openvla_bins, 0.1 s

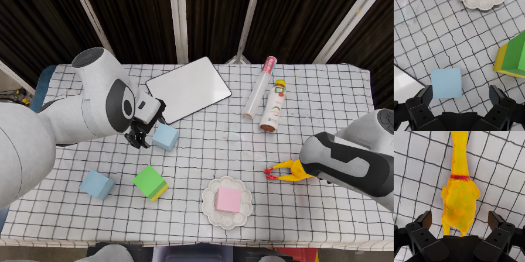R 387 106 760, -1 38 93, 24 90 -36, 85. L -134 8 733, 25 47 85, -47 82 -32, 85. Camera 839, 1 -37 -93

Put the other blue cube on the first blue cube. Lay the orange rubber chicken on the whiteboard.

128 128 128 128 128 128 255 130 127 133 128 127 127 254
